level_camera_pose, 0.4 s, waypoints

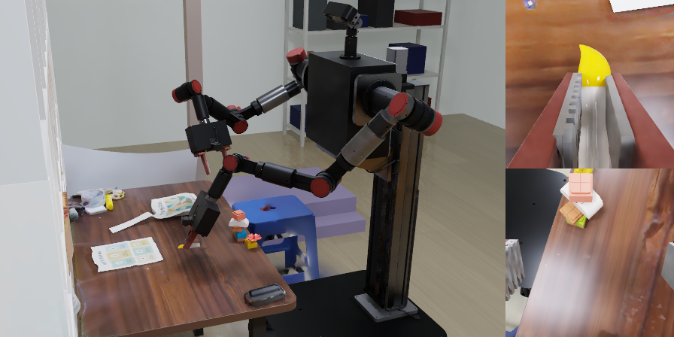R -120 686 1875, 27 87 -41, -82 -1 -57, 70. L -204 845 1630, -48 87 -11, -22 0 97, 11. Camera 904, 0 34 94, 100 0 0
R470671719527587459418499443070 L449711657452587489478500597011

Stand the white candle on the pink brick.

R471672719528587460418500443070 L449678659451587511521500598000
